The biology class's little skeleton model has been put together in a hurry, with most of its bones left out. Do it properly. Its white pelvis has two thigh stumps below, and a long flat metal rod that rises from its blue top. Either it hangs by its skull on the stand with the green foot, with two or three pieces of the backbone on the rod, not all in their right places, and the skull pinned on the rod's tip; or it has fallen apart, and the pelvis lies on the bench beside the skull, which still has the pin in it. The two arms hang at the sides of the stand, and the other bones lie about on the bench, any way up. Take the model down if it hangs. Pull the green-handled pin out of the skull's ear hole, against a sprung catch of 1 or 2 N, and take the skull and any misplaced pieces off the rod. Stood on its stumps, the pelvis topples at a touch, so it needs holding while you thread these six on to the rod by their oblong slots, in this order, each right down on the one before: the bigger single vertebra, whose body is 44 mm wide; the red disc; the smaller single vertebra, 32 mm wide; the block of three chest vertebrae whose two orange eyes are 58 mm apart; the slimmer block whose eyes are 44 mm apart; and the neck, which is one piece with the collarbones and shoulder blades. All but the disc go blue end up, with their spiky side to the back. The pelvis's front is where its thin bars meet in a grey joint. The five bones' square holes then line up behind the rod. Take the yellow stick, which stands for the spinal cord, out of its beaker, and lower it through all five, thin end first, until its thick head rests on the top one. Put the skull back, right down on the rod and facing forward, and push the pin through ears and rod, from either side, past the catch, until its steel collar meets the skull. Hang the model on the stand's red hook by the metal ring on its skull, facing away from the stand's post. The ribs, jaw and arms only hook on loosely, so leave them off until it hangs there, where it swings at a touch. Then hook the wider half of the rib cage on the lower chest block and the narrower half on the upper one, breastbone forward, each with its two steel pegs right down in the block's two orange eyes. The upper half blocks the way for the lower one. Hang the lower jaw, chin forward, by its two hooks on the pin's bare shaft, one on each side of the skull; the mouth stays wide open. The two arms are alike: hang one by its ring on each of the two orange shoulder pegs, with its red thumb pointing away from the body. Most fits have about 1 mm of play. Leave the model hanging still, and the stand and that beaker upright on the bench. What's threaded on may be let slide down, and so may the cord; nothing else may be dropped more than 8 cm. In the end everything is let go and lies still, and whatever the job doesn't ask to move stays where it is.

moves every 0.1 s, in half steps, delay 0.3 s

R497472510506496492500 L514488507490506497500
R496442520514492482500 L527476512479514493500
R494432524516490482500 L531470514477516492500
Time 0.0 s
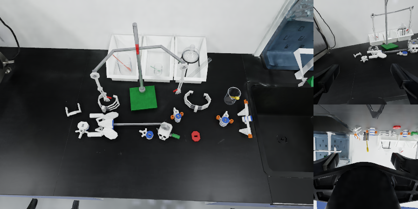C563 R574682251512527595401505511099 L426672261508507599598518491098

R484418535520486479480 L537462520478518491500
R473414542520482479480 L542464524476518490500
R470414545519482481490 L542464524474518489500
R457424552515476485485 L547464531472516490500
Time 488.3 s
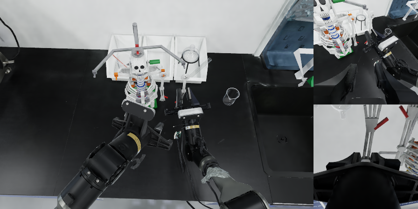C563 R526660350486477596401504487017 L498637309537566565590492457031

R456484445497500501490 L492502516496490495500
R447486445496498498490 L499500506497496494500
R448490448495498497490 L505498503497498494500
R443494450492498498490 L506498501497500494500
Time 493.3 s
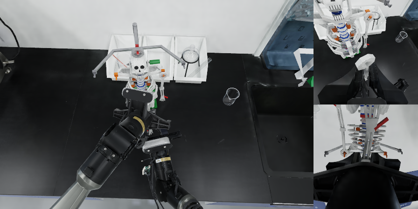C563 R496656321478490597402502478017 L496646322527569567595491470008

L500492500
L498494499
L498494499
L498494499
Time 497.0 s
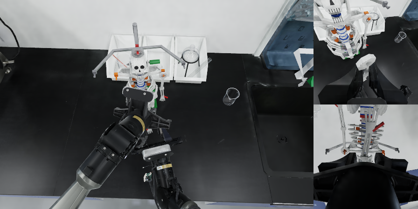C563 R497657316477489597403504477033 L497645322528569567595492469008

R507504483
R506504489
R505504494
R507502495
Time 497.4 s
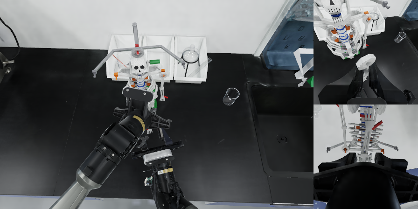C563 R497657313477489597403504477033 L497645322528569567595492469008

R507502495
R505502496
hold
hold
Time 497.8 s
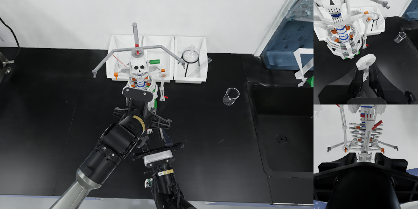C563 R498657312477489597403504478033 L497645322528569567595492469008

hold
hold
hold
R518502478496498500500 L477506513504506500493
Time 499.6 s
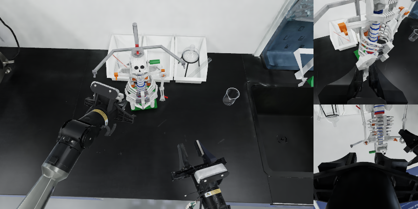C563 R525648296471505596405487472033 L472652335531561573591502460008

R544520489480502492500 L501492528505500491493
R556522484478506491500 L507492529502500492493
R570520478476508490500 L508490531502500492493
R572524475473510486500 L508492527502500492493
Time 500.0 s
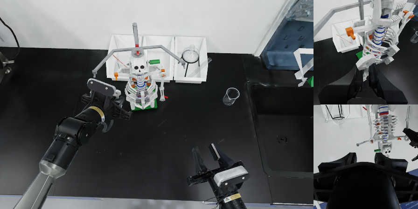C563 R535645292470511595405486472033 L470651337531559574591502459008

R573528473472512485500 L508496520499500493493
R573526473472514485500 L507496517499500493493
R548524487478510491500 L508494511499500493493
R546522486479512493500 L508494506500500491493
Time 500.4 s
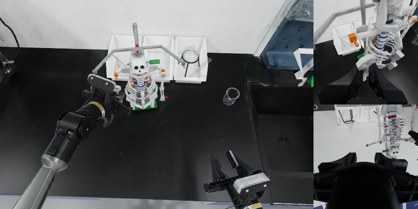C563 R545643287475518595404487477033 L470650341532558575591503459008

R556522480477518492500 L509494505500500491493
R567520472475522491500 L509494505500500491493
R549520485480516496500 L509494505499500493493
R548522482477518497500 L509494505499500493493
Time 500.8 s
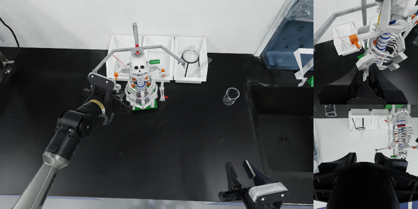C563 R557644280484528595401493485033 L470651343532558575591503459008

R552524475477520497500 L507494504501500494493
R561524466475524496500 L504496502
R542522484479516498500 L502496501
R534522486479516500500
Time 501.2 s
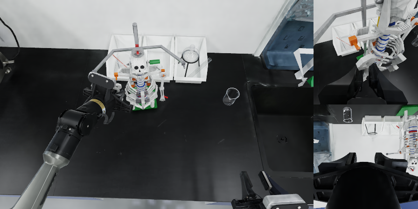C563 R565644274494534594400497495033 L471650343532558575591501459008

R533520485479514500500
R535522485479516500500
R529522493481514501500
R522520498482510504500
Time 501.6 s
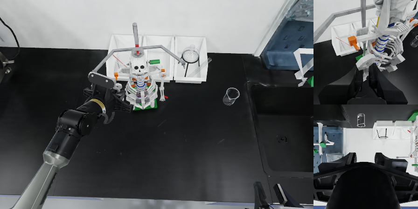C563 R573644267505538592400501506033 L471650343533557575591500459008

R520520501482510504500
R517520502484508505500
R510520507486504504500
R509518509486504504500
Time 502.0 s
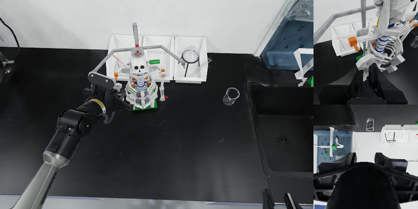C563 R578645261515542589401503515033 L471650343533557575591500459008

R509520509485504503500
R512522507482504504500
R512520507484506505500
R508518511486502504500
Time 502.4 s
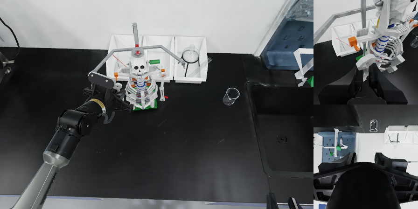C563 R580645259518543588402504519033 L471650343533557575591500460008

R502518517487500507500
R501518519487500507500
R499518520487498507500
R499518520487498507500
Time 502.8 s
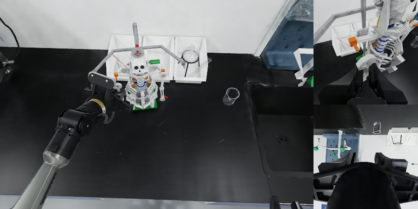C563 R581645257521544587402505521033 L471650343533557575591500460008

R499518520487498507500
R501518519487498507500
R501516514489500503500
R500510509495500502500
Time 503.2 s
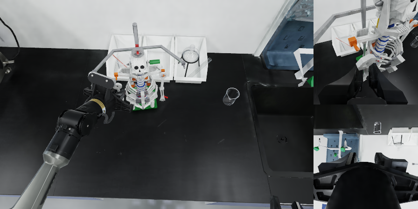C563 R581645257521545587402505522033 L471650343533557575591500460008

R500506504
hold
hold
hold
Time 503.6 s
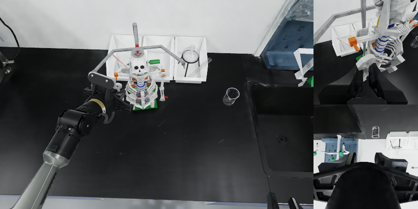C563 R581647259519549585402503520033 L471650343533557575591500460008

hold
hold
hold
hold
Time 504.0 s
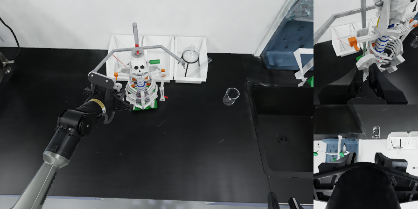C563 R582647259520550584402503521033 L471650343533557575591500460008

hold
L497500505499500502493
L497500510498500504493
L494500511
L493506510496500507493
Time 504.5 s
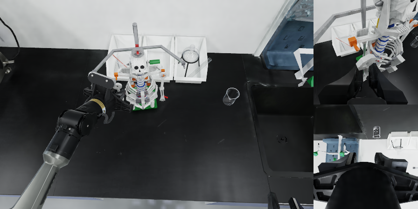C563 R582647259520549585402503521033 L471650343533557575591500460008

L491508509496498507493
L494508508496498507493
L492506507497500505493
L495506506495500504493
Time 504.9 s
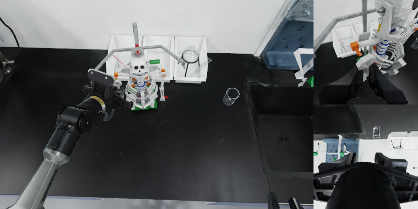C563 R582647259520549585402503521033 L471649345533557576591500460008

L493504505495500504493
L495504504495500504493
L498504499
L501504498497500501493
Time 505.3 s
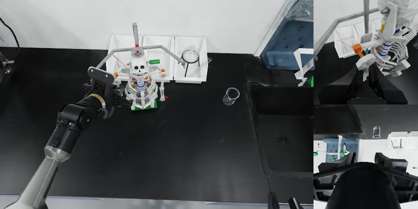C563 R582647259520549584402503521033 L470649347532557575592502460008

L499506497
L499506497
L499506497
L499504497
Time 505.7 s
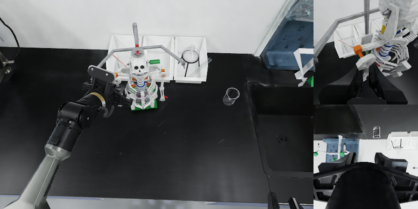C563 R582647259520549584402503521033 L470649347532558575592502460008

L496506498
L498504499
L499504497
L499504497
L498504499
L498504499
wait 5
L500500504
L501498507500502500493
L502498510
L502496510
L502494510
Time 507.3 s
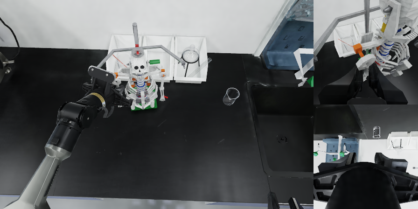C563 R582647259520549584402503521033 L470649347531559574592502460008

L502492510
L503492511
L504492509
L504492509
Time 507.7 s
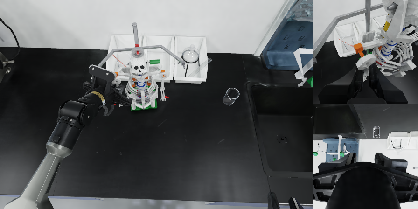C563 R582647259520549584402503521033 L470650348531560574592503460008

L504492509
L503492508
L503492508
L503492508
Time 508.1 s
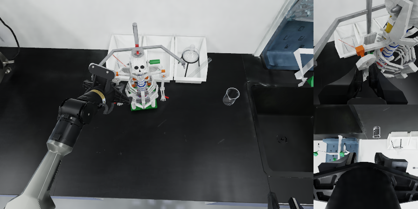C563 R582647259520549584402503521033 L469650350531560574592503460008

L503492508
L504492505
L505490503
L504488502
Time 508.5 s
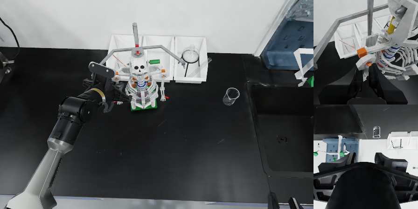C563 R582647259520549584402503521033 L469650351531560574592503460008

L504488502
L504488500
L504490500
L502494501
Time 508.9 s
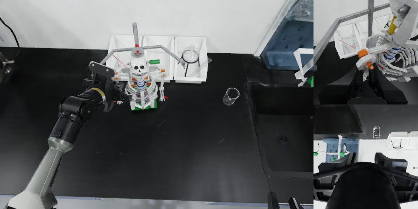C563 R582647259520549584402503521033 L469651351531560574591503460008

L502496501
hold
hold
hold
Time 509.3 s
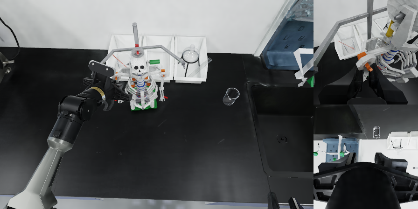C563 R582647259520549584402503521033 L470649352532559574591502459008

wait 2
L499498502
L498496504
L499498502503502499493
L497504501
L497506501
hold
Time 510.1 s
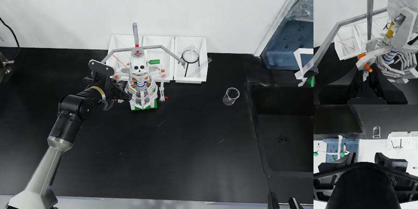C563 R582647259520549584402503521033 L470649352532559574591502459008

L498498499
L498498499
L498504499
L499506497500500500493
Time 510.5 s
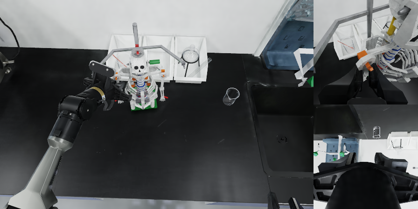C563 R582647259520549584402503521033 L470651352533559574591502458008

hold
L499496497
L499498497
L499498497
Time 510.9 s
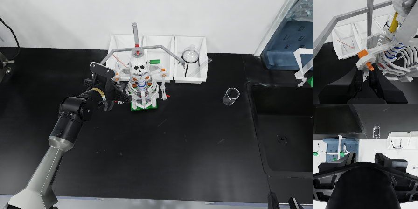C563 R582647259520549584402503521033 L470652352533559573591502458008

L499498497
L499498497
L499498497
hold
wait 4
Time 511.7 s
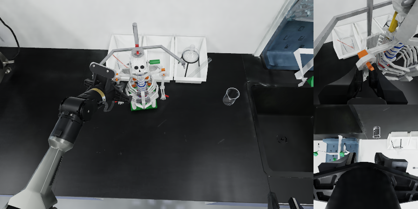C563 R582647259520549584402503521033 L470652352533560573591502458008

L500498500500500500514
L500498500500500500513
L500498500500500500509
hold
hold
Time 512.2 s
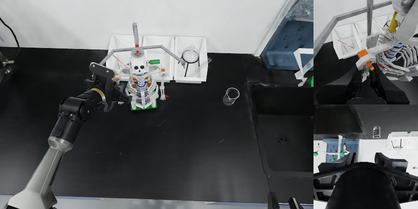C563 R582647259520549584402503521033 L469652352533559573591502458011

hold
hold
hold
hold
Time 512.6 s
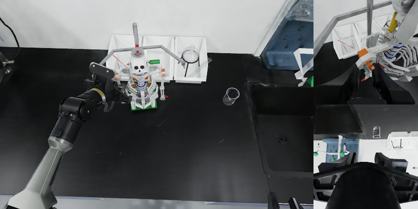C563 R582647259520549584402503521033 L469652352533559573591502458020

hold
L491482479
L479466458
L472454438
L468448429
L471460435
L475472444
L485496467
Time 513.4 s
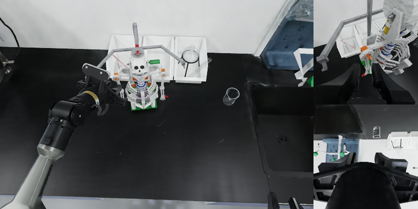C563 R582647259520549584402503521033 L466645345533558574591502458020

L496512486493502501500
L501522498493502501500
L501526503493500501500
L500524504
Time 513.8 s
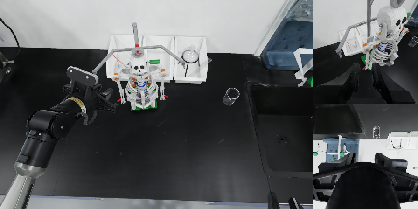C563 R582647259520549584402503521033 L462636337533557575591503458020

L502522505
L502520505
L500518504
L501516503
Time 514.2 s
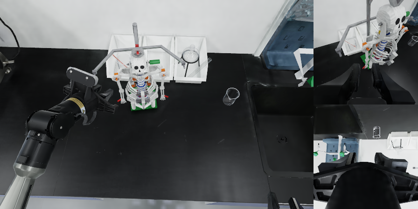C563 R582647259520549584402503521033 L462637336533558575591502458020

L501512503
L501506503
hold
hold
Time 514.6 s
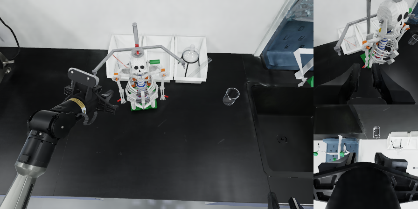C563 R582647259520549584402503521033 L462638336533559574591502458020

hold
hold
hold
hold
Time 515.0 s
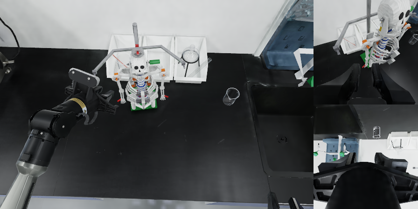C563 R582647259520549584402503521033 L462639336533559573591502458020

hold
hold
hold
hold
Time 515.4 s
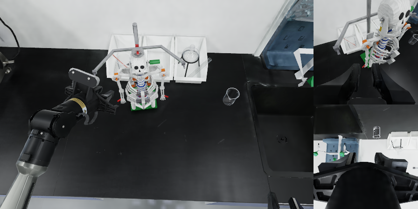C563 R582647259520549584402503521033 L462639336533559573591502458020

hold
hold
hold
hold
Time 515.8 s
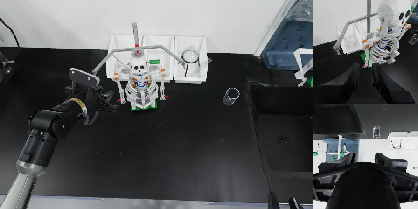C563 R582647259520549584402503521033 L462639336533559573591502458020

done
